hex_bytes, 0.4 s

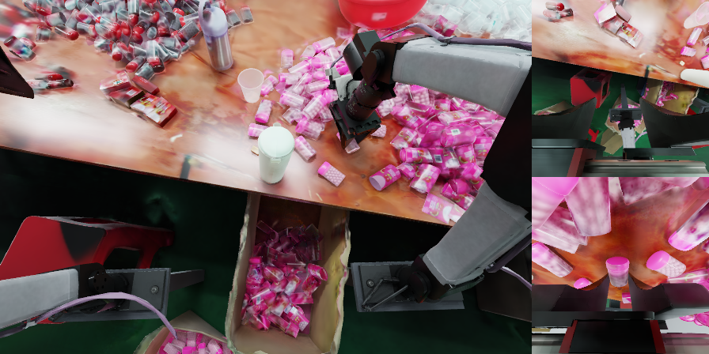R 226 533 294, -2 100 5, 94 0 35, 36. L -361 248 215, 1 88 48, 100 -1 0, 87. Camera 558, 1 94 34, 100 -1 0

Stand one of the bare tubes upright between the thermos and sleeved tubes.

6FE7C97E48557DA489B5C800800800800800800000
